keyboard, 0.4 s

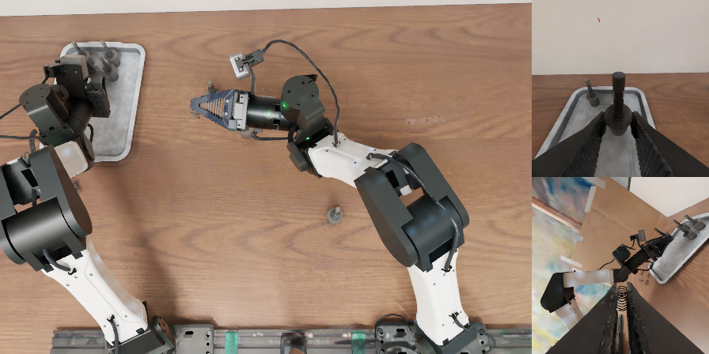R -140 683 370, -99 -7 10, -1 87 48, 15. L -390 803 507, 7 33 94, 100 -1 -7, 26. Camera 895, -3 94 33, 100 3 0

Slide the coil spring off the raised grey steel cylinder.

R> a10 f13 s2 k16 e2 j1 x6 L> a19 f52 w27 q6 x10
